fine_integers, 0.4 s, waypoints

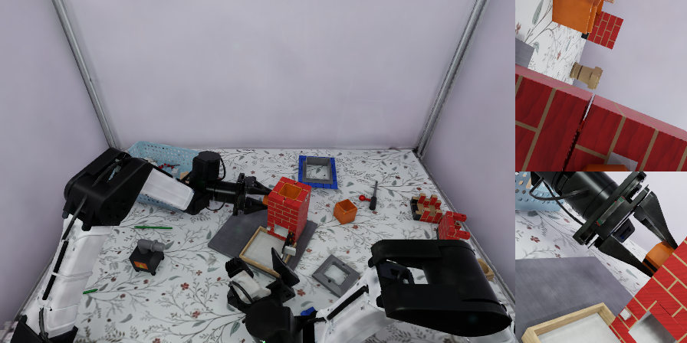R 191 26 98, 97 21 -7, 22 -81 55, 93. L 387 -1 105, -9 -99 -14, 31 -16 94, 39. Camera -184 17 678, 77 1 -64, 1 -100 -1
19149,2636,9823,19641,8283,19556,9257,38749,-111,10512,17042,2027,-3131,3888

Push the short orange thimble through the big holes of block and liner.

19150,2631,9811,19641,8283,19550,9358,39078,-241,10929,16115,111,-1428,2664
